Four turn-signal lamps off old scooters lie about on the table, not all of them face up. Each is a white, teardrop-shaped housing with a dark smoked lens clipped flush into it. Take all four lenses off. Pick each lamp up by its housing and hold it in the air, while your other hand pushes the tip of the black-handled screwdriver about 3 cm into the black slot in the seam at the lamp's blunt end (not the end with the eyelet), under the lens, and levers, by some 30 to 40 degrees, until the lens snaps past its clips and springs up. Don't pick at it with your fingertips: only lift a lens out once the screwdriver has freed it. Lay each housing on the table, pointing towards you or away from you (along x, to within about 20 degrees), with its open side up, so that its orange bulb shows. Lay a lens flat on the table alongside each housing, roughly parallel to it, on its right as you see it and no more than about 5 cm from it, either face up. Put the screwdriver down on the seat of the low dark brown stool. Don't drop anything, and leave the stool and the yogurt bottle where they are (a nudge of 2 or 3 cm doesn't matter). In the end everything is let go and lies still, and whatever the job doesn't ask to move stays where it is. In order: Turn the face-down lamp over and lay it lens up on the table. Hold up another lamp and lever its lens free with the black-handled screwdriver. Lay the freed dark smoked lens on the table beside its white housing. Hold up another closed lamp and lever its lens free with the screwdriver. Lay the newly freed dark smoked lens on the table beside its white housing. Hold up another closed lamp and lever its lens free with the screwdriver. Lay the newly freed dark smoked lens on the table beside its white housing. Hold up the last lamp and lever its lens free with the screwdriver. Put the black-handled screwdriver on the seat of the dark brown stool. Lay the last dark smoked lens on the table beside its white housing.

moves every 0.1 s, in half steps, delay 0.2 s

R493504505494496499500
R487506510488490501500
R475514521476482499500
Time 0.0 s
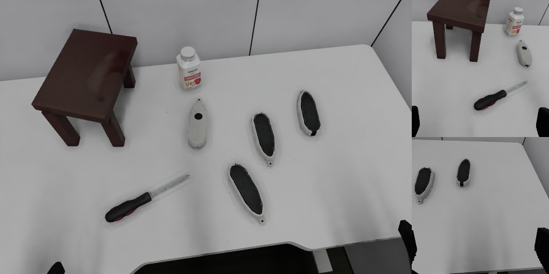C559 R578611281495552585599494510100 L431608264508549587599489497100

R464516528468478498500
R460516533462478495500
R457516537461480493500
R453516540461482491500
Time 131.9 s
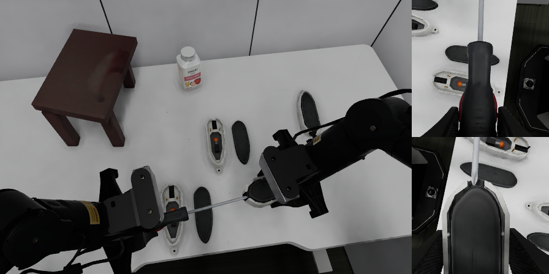C559 R520628299457590496466488593049 L469625283540588525527515405032

R507500509
R505500507
R505500507
R505500507
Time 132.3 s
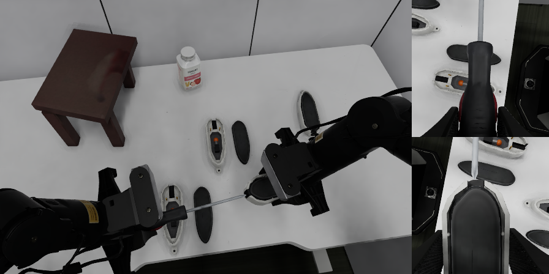C559 R520628300456590496468488594049 L469625284540588525528515405032

R505500505
R503500504
R502500502
hold
hold
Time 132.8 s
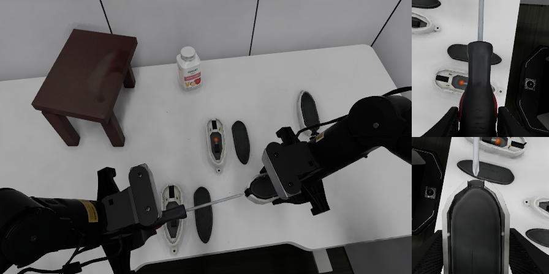C559 R521628300456590496469488594049 L469625284540588525529514405032

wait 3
R504500502
R506502503
R506502503502498498490
R504502500
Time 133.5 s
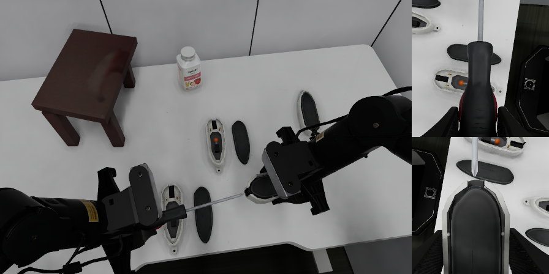C559 R521628301456590497470489595049 L469625284540588525529514405032

hold
hold
hold
hold
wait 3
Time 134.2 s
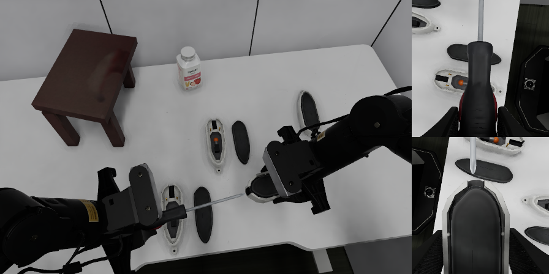C559 R521628301456590497469488594049 L469625284540588525529514405032

hold
hold
hold
R497500496500498500490 L502500498
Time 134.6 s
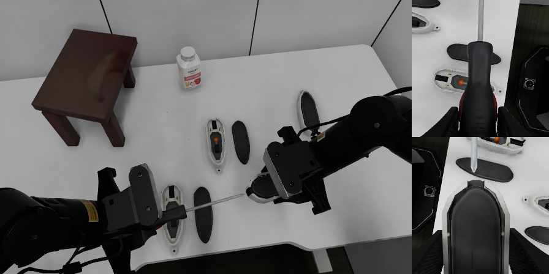C559 R521628301457590497469488594049 L469625284540588525529514405032

R493500491500496500490 L504500499500502500490
R491500489500494500490 L504498497
R489500489500494500490 L504498497500504500490
R488500486500494500490 L507498495
R488500486498494500490 L507498495
R488500486498494500490 L509498495502504500490
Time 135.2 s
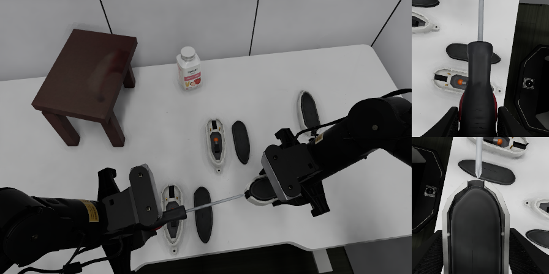C559 R520628299457590496466488593049 L469625283539589525529513405032

R490500487498494500490 L509496495
R491500489 L510498499
R495500493 L514498504
R497500496 L515498508
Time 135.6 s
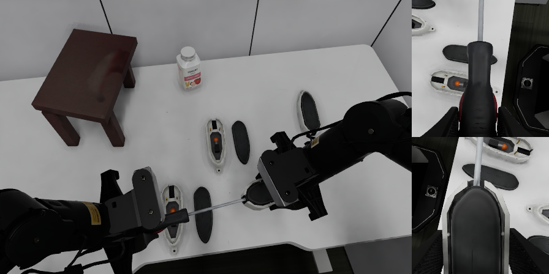C559 R519628298457590495463488592049 L470625282540589523527513405032

L517496512
R496500498 L518496514
R496500498 L518496516
R496500498498498504490 L512502514507502495490
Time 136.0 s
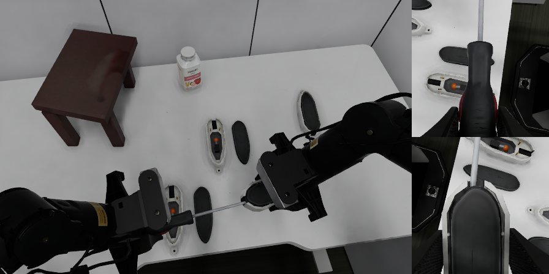C559 R519628298457590495463488592049 L472626282540589522527512404032

R496502498497498506490 L506506513509502491490
R496502498495498507490 L505510511509504489490
R494502497495500509490 L503510508510502487490
R492500497493500511490 L501510508510502485490
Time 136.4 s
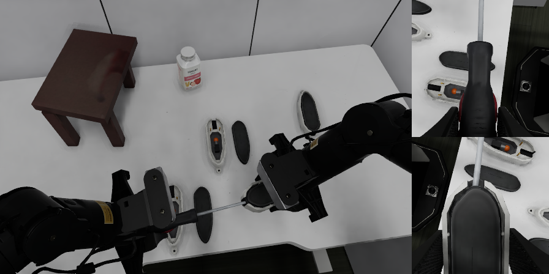C559 R519628297457590494461488591049 L473628283542588523526513404032

R490500497493500511490 L501508508510500487490
R490500499494500513490 L501508508510500485490
R490502499492500513490 L501510508510500485490
R490502499492500513490 L501510508510500487490
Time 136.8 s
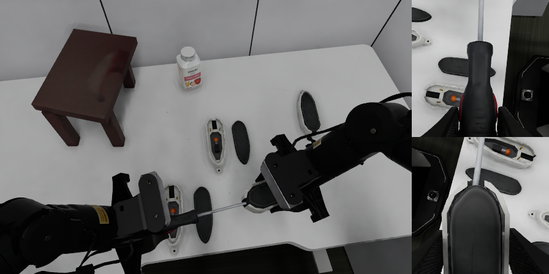C559 R519629297452588492461487591049 L473630284549583525526513404032

R492502499493500511490 L501510508510500487490
R490502497492500513490 L501510508510500487490
R490502497493500511490 L499510508510500487490
R490502499493500511490 L499510508510500487490
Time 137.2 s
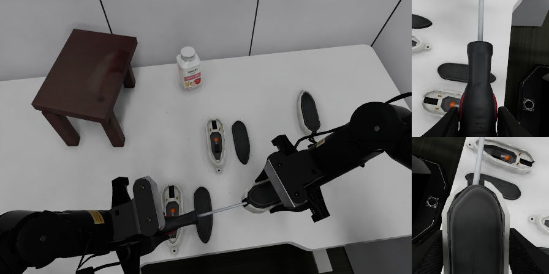C559 R519629297448585490461487591049 L474633284555579526526514404032

R492504499493500511490 L499510508510500487490
R492504499491500511490 L501510508509500489490
R492506499491500511490 L501512508509500489490
R494508499491500511490 L501514506507502489490
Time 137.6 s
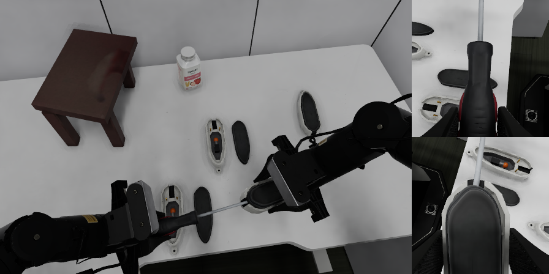C559 R518629297444582489461486591049 L474635284561574529526515405032

R496508498491500511490 L501514506507502489490
R496506498493502507490 L501508504505500493490
R496504498494502503490 L502504502
R498504498494502501490
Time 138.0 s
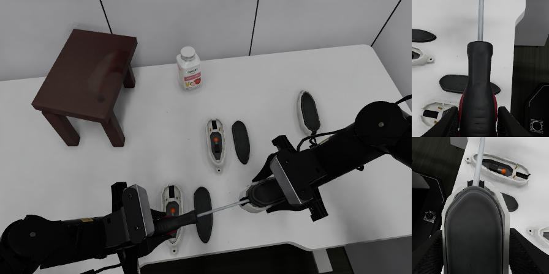C559 R517630297440579487462485591049 L474637285565569531526517405032

R498504500494502501490
R498504500494502501490
R498504500494502501490
R498504498494502501490
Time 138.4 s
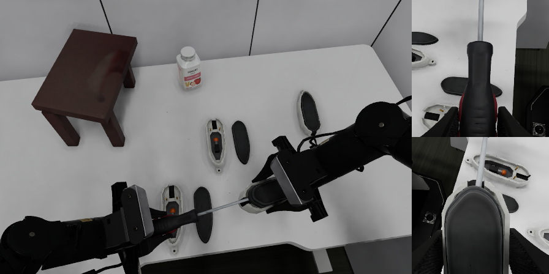C559 R517630297440579487462486591049 L474637286565569532527517405032

R498504498494502501490
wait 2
R514496502 L484506496498498500490
R532490504 L468512494494496497490
R535494506493506495490 L451502508494496501490
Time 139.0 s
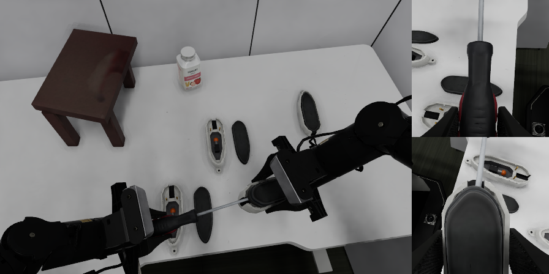C559 R517630297439578487463487592049 L473637286565569532528517406032

R532498504489512489490 L439490525493496505490
R520498502493510489490 L455484521495498505490
R509500505492514485490 L460476531496504514490
R501504508490518485490 L461470541494506519490
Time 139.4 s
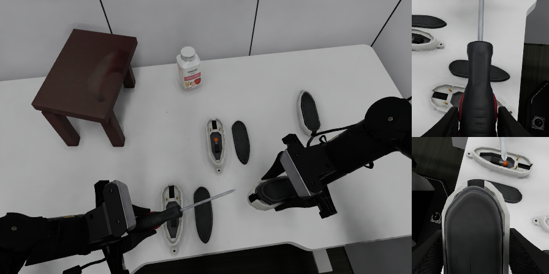C559 R522631298442580486468493594049 L464638289562571533532515407032

R499508508488522482490 L453464553493506525490
R495514509489526478490 L449464556492506531490
R494518513489528476490 L445464556492508535490
R494514513492524481490 L454472543492506529490
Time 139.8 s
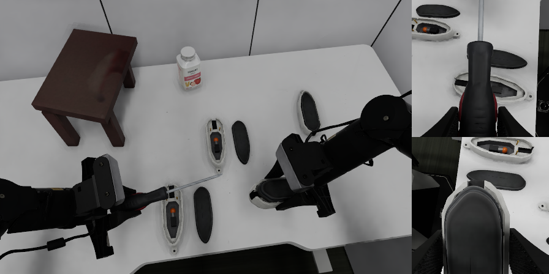C559 R523632299447584486478503597049 L458632297554579529527517405032

R494516515492528481490 L457476539494504530490
R492520517493534479490 L457476537494502530490
R490522519491540475490 L461476536497502528490
R489522521493542475490 L468480530497502526490
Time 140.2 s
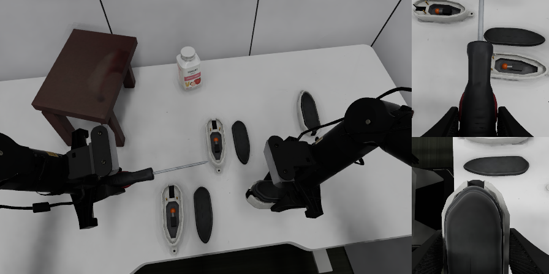C559 R522635299455589487494512599049 L451628306540588526522518404032

R491522521495544475490 L477486519498502518490
R491522521499544478490 L484488512498500514490
R489522521500546480490 L491490505499500508490
R489522523502546480490 L496492503
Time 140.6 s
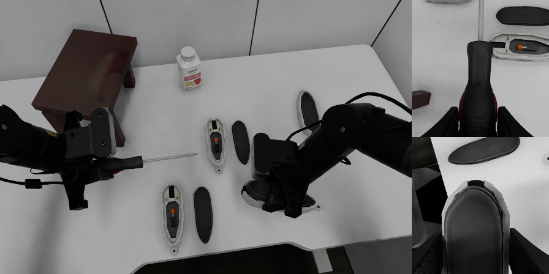C559 R521640301466594491519517597049 L446626310531592525519519404032

R487522523504548482490 L496494501
R487520525504548482490 L498494502
R487520525506548485490 L498494500
R487520525508548487490 L498494500
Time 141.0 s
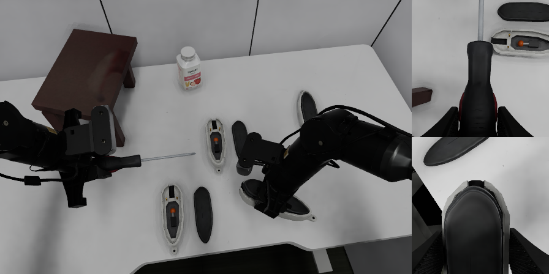C559 R520645302476597496546515588049 L446626310530592524519519404032

R485520524511548489490 L498494502
R485520524511548491490 L498494500
R483520524513546494490 L498494500
R485522524513546494490 L498494500
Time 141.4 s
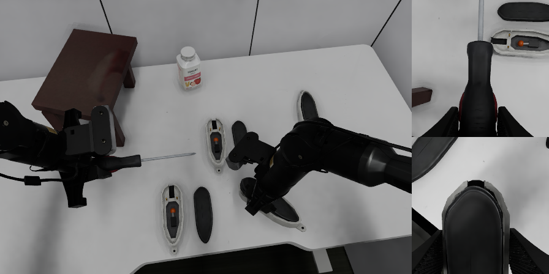C559 R519649304485599504569508572049 L446626310530592524519519404032

R483522524515548496490 L498494500
R483522524514548498490 L498494500
R483524524516548500490 L498494500
R483526522516546502490 L498494502
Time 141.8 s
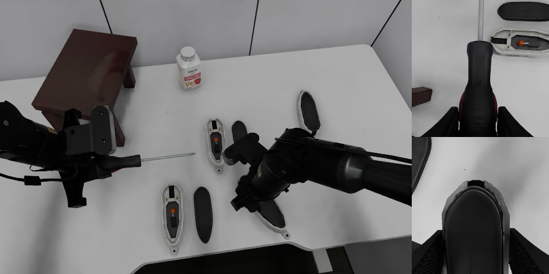C559 R518654306492599511586501551049 L446626310529593524519519404032

R483528520516546504490 L500496500
R484530518516544504490
R486536518514538504490
R486540518513532506490
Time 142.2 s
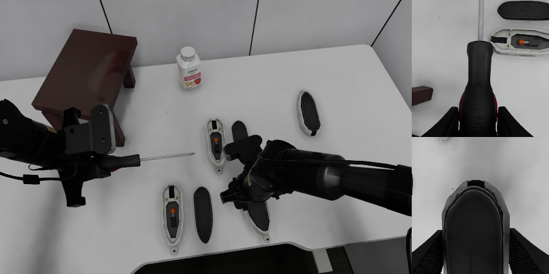C559 R516659309496598520597499526049 L446625310529593524518519404032

R486544514509520505490
R487548510508508503490
R489538507
R491528505
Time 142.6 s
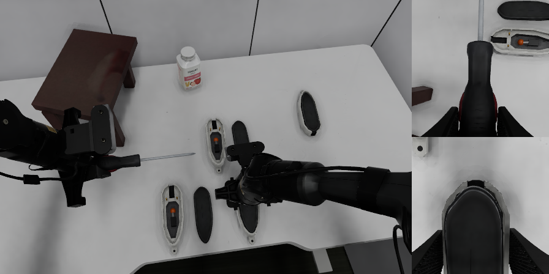C559 R515668311498597524600499510049 L446625310529593524518519404032

R493512505
R494504503
R496504501502496500515
R496502501502496500515
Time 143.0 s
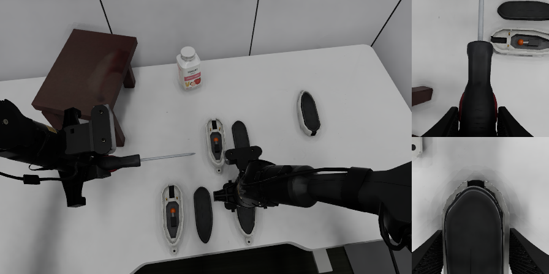C559 R514670311498597525600500510049 L446625310529593524518519404032

R498502502502496500511
R498502502
hold
hold
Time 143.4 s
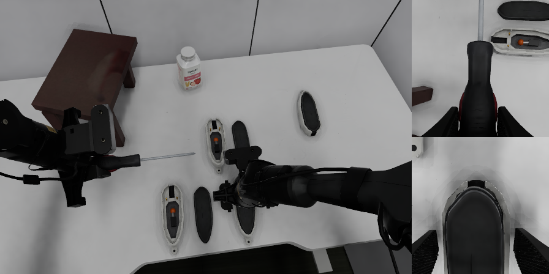C559 R514670311498597525600500510063 L446625310529593524518519404032

R498488504
R497478508
R499474508
R497468510
R497466512
